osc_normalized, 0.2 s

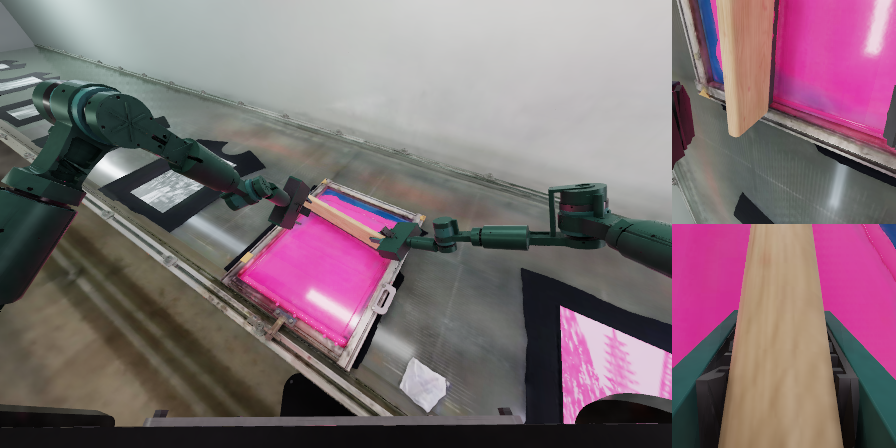R 624 -159 108, 57 58 -58, 76 -63 12, 23. L 640 116 241, 53 -19 -83, -71 43 -55, 80. Base. Camera 60 -3 833, 66 0 -75, 0 -100 0

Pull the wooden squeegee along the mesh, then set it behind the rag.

[0.256, -0.163, -0.022, -0.007, -0.010, -0.041, 1.00, 0.000, 0.000, 0.000, 0.000, 0.000, 0.000, -1.00, 0.000, 0.000, 0.000]
